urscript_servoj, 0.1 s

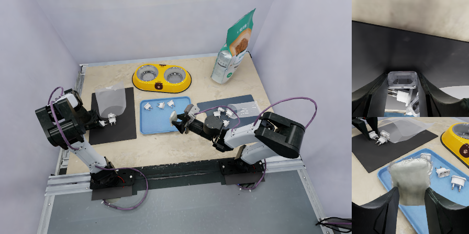R joints 55 77 12 65 1 -1, 213 -10 144, 59 80 -1, 80 -59 1, 34. L joints 23 105 64 -50 1 -83, 297 392 19, 0 -1 -100, 96 28 0, 38. Camera -190 12 889, 49 -3 -87, -10 -99 -2
servoj([0.9674, 1.3511, 0.2120, 1.1319, 0.0164, -0.0120]) # right
rq_move(153) # right
servoj([0.4074, 1.8264, 1.1223, -0.8652, 0.0221, -1.4408]) # left
rq_move(141) # left

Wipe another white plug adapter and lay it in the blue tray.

rq_move(255) # right
servoj([0.4086, 1.8118, 1.1173, -0.8664, 0.0217, -1.4397]) # left
rq_move(255) # left
